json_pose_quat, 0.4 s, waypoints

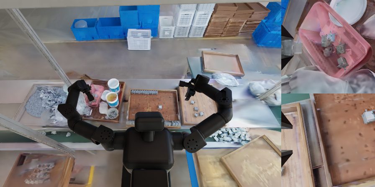R 463 -378 217, -11 16 -98, 96 -24 -15, 39. L 557 578 218, 47 28 -84, -56 83 -4, 22. Camera -198 20 1274, 56 3 -83, 1 -100 -2
{"right": {"position": [0.463, -0.378, 0.217], "rotation": [0.100, -0.789, -0.607, -0.006], "gripper": 0.039}, "left": {"position": [0.557, 0.578, 0.218], "rotation": [0.275, -0.284, 0.916, 0.065], "gripper": 0.022}}

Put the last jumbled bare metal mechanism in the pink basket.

{"right": {"gripper": 0.038}, "left": {"position": [0.554, 0.578, 0.110], "rotation": [0.275, -0.252, 0.926, 0.059], "gripper": 0.009}}
